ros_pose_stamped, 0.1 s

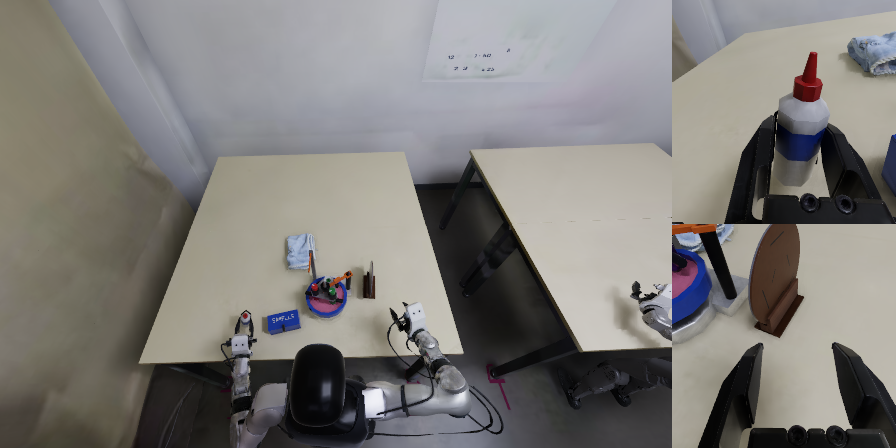R 287 -247 134, 86 35 -36, 37 -93 -1, 48. L 265 308 82, 99 13 -1, 13 -96 -24, 32. Camera -65 -41 1072, 62 1 -79, 0 -100 -2
right_pose: {position: {x: 0.2871, y: -0.2466, z: 0.1338}, orientation: {x: -0.811, y: -0.153, z: -0.554, w: 0.112}}
right_gripper: {position: 0.0484}
left_pose: {position: {x: 0.2652, y: 0.3077, z: 0.0816}, orientation: {x: -0.709, y: 0.037, z: -0.693, w: 0.130}}
left_gripper: {position: 0.0318}

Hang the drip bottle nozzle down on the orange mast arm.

right_pose: {position: {x: 0.2870, y: -0.2466, z: 0.1336}, orientation: {x: -0.811, y: -0.153, z: -0.554, w: 0.112}}
right_gripper: {position: 0.0488}
left_pose: {position: {x: 0.2758, y: 0.3009, z: 0.1085}, orientation: {x: -0.674, y: 0.185, z: -0.679, w: 0.224}}
left_gripper: {position: 0.0000}
